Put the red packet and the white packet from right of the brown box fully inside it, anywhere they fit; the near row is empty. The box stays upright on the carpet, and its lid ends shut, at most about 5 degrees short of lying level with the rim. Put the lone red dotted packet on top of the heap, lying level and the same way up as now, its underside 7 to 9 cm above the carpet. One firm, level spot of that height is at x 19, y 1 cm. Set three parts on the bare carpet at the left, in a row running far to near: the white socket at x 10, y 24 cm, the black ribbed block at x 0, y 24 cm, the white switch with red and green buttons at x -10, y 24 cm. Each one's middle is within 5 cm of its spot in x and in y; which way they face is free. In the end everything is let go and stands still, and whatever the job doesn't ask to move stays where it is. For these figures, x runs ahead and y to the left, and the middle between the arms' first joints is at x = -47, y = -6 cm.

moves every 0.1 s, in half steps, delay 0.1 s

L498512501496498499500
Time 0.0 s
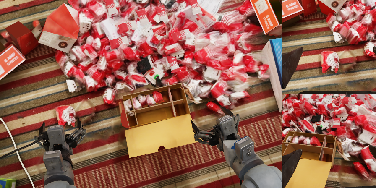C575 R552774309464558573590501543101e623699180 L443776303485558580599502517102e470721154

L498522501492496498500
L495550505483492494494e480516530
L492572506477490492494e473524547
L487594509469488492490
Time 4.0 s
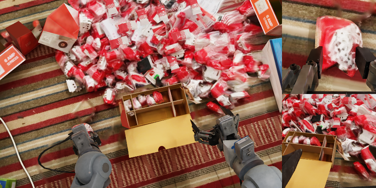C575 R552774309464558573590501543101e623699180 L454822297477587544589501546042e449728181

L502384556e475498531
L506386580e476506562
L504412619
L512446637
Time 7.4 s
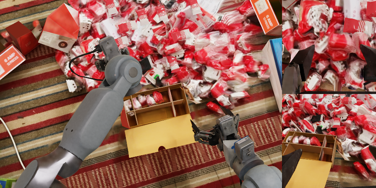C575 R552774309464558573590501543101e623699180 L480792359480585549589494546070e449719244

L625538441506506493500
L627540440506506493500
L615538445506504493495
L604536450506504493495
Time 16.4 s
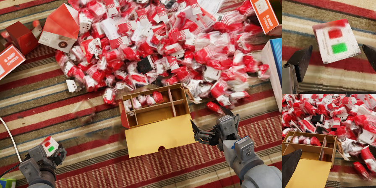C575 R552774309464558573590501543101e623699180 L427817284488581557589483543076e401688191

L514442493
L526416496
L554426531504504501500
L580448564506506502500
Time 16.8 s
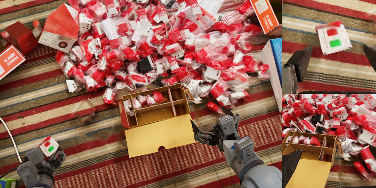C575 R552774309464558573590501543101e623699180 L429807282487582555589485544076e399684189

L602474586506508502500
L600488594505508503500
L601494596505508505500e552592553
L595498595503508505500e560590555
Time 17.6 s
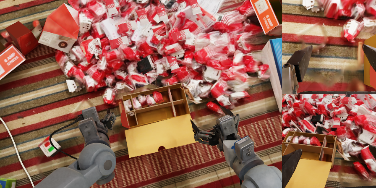C575 R552774309464558573590501543101e623699180 L470804315488579560594489533076e418711211

L588502593502506507496e587552570
L589502593502506507500e594546568
L590504590503504505500
L584504592502504507500
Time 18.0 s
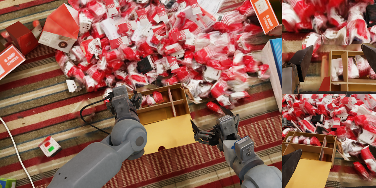C575 R552774309464558573590501543101e623699180 L491805333490578562596491527073e435721226

L577502584502506507500
L569502576502504507500
L542504552503502505500
L526500536
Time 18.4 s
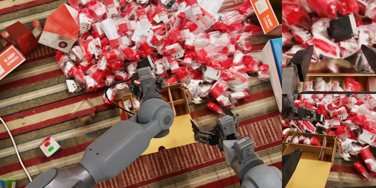C575 R552774309464558573590501543101e623699180 L508805348489577563597494524073e452723240

L502502517
L501496511
L498494508
L498494508
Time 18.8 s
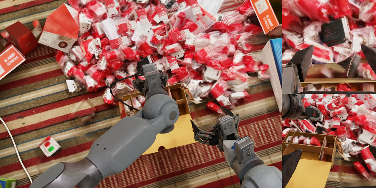C575 R552774309464558573590501543101e623699180 L510806350489577563597495523073e455723243

L498494506
L499498502
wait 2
L500506508
L498514514504500499500
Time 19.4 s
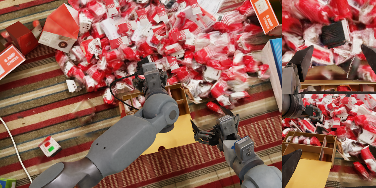C575 R552774309464558573590501543101e623699180 L510806351489576564597495523073e456722243

L495534528507500498500
L491556533505500497500
L485556533
L482548530
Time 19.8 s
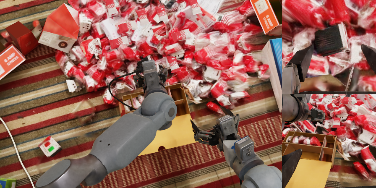C575 R552774309464558573590501543101e623699180 L511812357491574567597491522073e460722245

L486534523
L488524513
L490514506499498502460
L495506503500500500460
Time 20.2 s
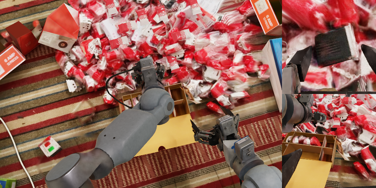C575 R552774309464558573590501543101e623699180 L509818362490574567597492523067e465721249

L500502500500500500460e496494509
L498502499500500500460e496494509
L498500499499500502460
L496502499500500500460
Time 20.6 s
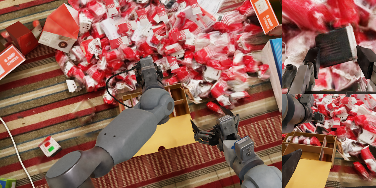C575 R552774309464558573590501543101e623699180 L509818362490574567597492523048e465721250

hold
hold
L502486499
L502472499
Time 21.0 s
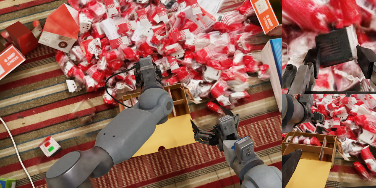C575 R552774309464558573590501543101e623699180 L508818362490574567597492523048e464721249

L504434501
L503400505
L485390496
L466398481
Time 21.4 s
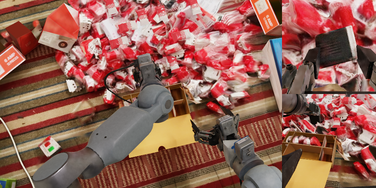C575 R552774309464558573590501543101e623699180 L506806360489574566597493524048e455719248

L429444457
L411476444
L396504430
L397508428e420490411
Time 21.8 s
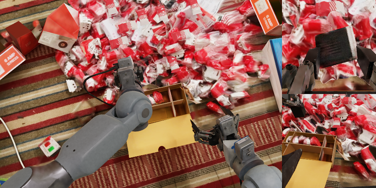C575 R552774309464558573590501543101e623699180 L489797351490574567597492523048e437717238

L398504432e428486409
L396506432
L394506431
L393506433
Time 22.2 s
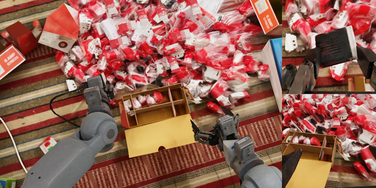C575 R552774309464558573590501543101e623699180 L466799337490574567597492523048e421712220

L394508431e449460419
L391508433e455458418
L390514430
L389516432
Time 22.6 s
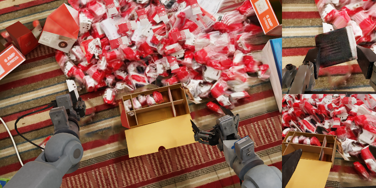C575 R552774309464558573590501543101e623699180 L443801323491574567597491523047e410703204

L404532440
L414544449
L432558458
L443568465e514518485
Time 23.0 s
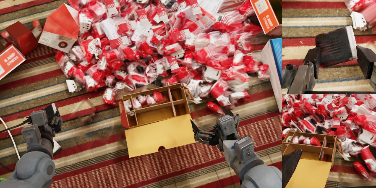C575 R552774309464558573590501543101e623699180 L425807313491573568597491523047e405696196

L469558475e517524492
L483538487
L492516500
L496508501
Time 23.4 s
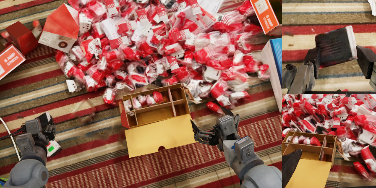C575 R552774309464558573590501543101e623699180 L420817309491574567597491523047e407699195

L498504499500500500520
L500502500500500500520
L502500501500500500517
L502500501500500500505
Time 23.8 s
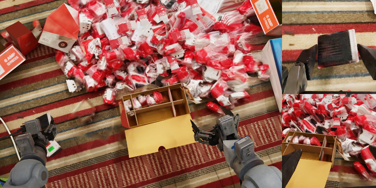C575 R552774309464558573590501543101e623699180 L419818309490574567597492523063e407700195

hold
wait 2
L502488499
L503474495
L510450494
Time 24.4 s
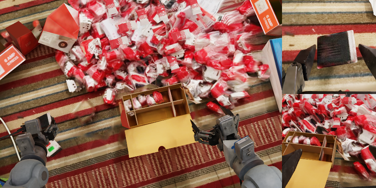C575 R552774309464558573590501543101e623699180 L419816309490574567597492523066e407699195

L517432496
L543450534488496497495
L562478566476492496495
L576490606478492496490
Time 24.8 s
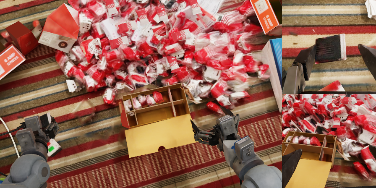C575 R552774309464558573590501543101e623699180 L424809309488579560596494527063e406697196

L568502613476490498492e564576612
L556512601478490498491e570564613
L544510592480490497494
L522510559485492500495
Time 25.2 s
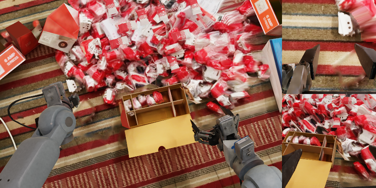C575 R552774309464558573590501543101e623699180 L440810330488589544594497533052e417710216

L510504542492496500500
L499506512
L495500505e495490513
L494500500e492490506
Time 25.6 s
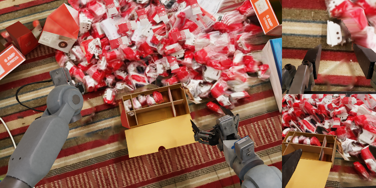C575 R552774309464558573590501543101e623699180 L443811336487591539594498535049e423712227

L493500502
L496500501
hold
hold
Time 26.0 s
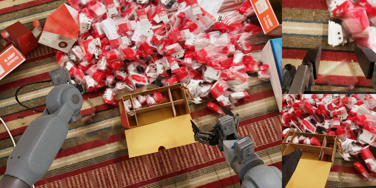C575 R552774309464558573590501543101e623699180 L442811337487591539593498535049e423711228

hold
L499508504
L498518508
L494542515499502502500
L492558523
L487560517e521498540
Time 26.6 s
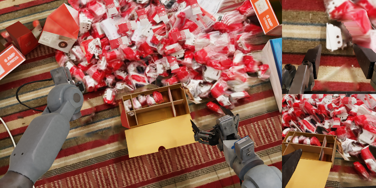C575 R552774309464558573590501543101e623699180 L442817339488591539594498534049e425712231

L484554514e517496537
L484538512
L490528508
L495514505500500500460
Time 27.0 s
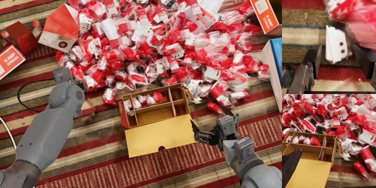C575 R552774309464558573590501543101e623699180 L441826342487591539594499534049e429712237

L496504501500502500460
L498500499500500500464
L498500499500500500472
L500500500500500500472
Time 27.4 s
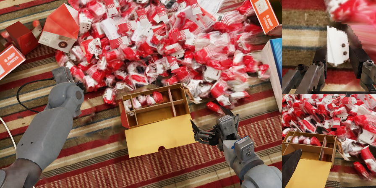C575 R552774309464558573590501543101e623699180 L440827343487591539594499534030e429712238

L500500500500500500472
L496486499
L493472496
L468454490
L445444480
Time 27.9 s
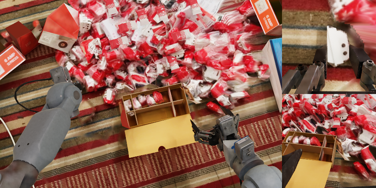C575 R552774309464558573590501543101e623699180 L438824342487591538594499534030e426711236

L407462468
L391484459
L403516460
L424540466
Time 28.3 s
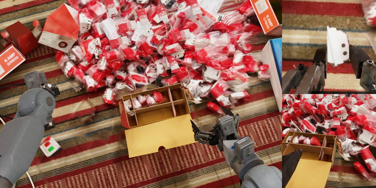C575 R552774309464558573590501543101e623699180 L419818335487591539594498534030e416705228

L464544478
L479538484e505500512
L499524496e503498513
L500510500
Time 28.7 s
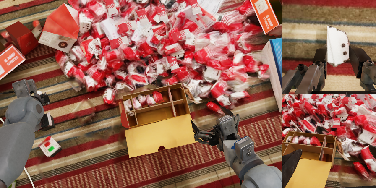C575 R552774309464558573590501543101e623699180 L412825331488591539594498534030e415704228

L498502501502500501523
L501502502502500501523
L502502501500500500519
L502502499498500499505
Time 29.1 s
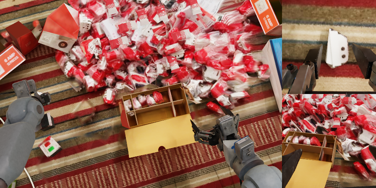C575 R552774309464558573590501543101e623699180 L412826332487591539594498534048e416704228

hold
hold
hold
L501490498
L502478494
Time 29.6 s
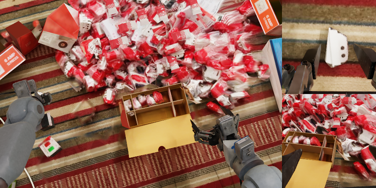C575 R552774309464558573590501543101e623699180 L412826331487591539594499534051e415704228

L504448491502500501510
L509424488502502501510
L518414486501502498514
L522414487501502496509
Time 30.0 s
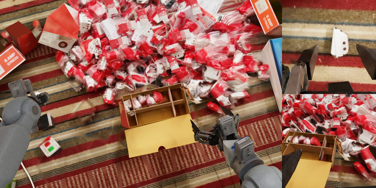C575 R552774309464558573590501543101e623699180 L411815328486591538594500535061e410700223

L518434494502502499508
L511458499e479470493
L510480501e487480503
L499492502
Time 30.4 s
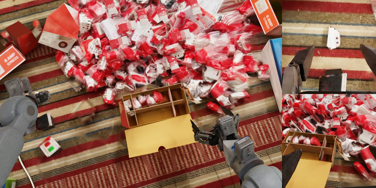C575 R552774309464558573590501543101e623699180 L413804327487591539594499534070e405694219

hold
hold
R505510503494508500500
R510520509487514501500
R514532516479526503494e471538515
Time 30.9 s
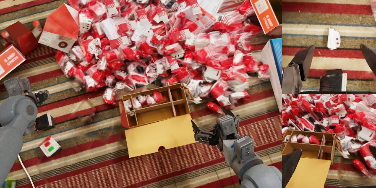C575 R553776309467561572592503540101e621701180 L413804327487591539594499534070e405693219

R521542522471536501494e460554527
R517546523468536502491
R516546525470536503494
R524548527468538502492e438566548
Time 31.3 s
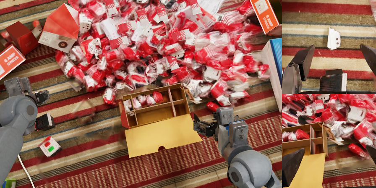C575 R558785312483575564598509515093e612711185 L413804327487591539594499534070e405693219

R522548526468538502495e507558593
R524546527469534500493
R523548524469534500495
R522550526469536500492
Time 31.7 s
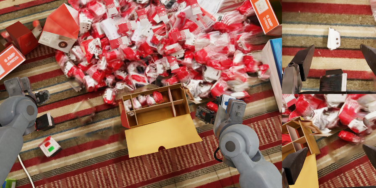C575 R563796316497589546598511484085e606723200 L413804327487591539594499534070e405693219

R522550526469536500494e460544589
R526550525469536500492e452538589
R528550526469538500495
R520542520475530502495
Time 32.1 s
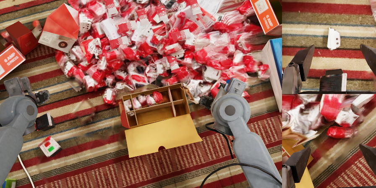C575 R568806320506597523590505457076e598731217 L413804327487591539594499534070e405693219

R512532516481522501500e498508564
R509518506490510499500e521500540
R509504504
hold
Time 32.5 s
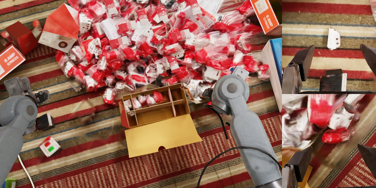C575 R570810323508599512584500445073e594733228 L413804327487591539594499534070e405693219

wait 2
R500518500500496500500
R501536502500492500500
R510566503498492499500e553488528
R511586505498492499500e562486541
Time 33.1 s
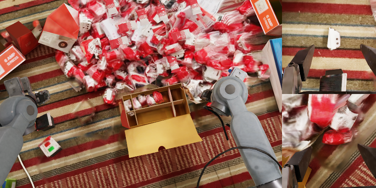C575 R569815323506599512586501448073e596733229 L413804327487591539594499534070e405693219

R514570502499494496500
R507548498
R502522501500500500460e531490525
R504508501500500500460e542486529
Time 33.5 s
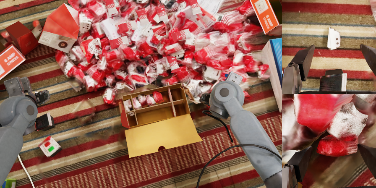C575 R571827323506599512587500451067e604731234 L413804327487591539594499534070e405693219

R505500503501498498460
R498500501500500500460
R499500502500500500460
R499500502500500500460
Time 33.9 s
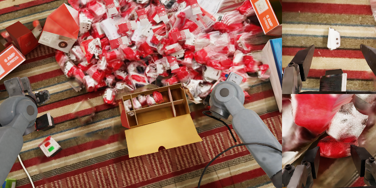C575 R571828324507599512587500452046e608730237 L413804327487591539594499534070e405693219

hold
R500488500
R498474499
R495442503e533486509
R496416501e544480513
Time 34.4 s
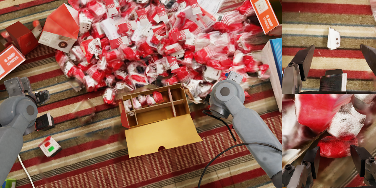C575 R571824323507599511587500451046e609729237 L413804327487591539594499534070e405693219

R481394503
R459386498
R433412495502482507490e523486531
R415438494501464511490e535478550
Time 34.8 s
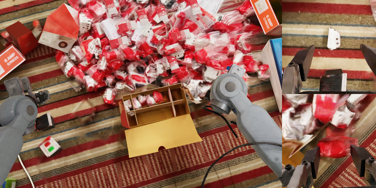C575 R566805322506599511588499453045e613727240 L413804327487591539594499534070e405693219

R403470485500454508490
R383488480498450508490
R373498473497450510490e484496562
R374500476497452510490e483492572
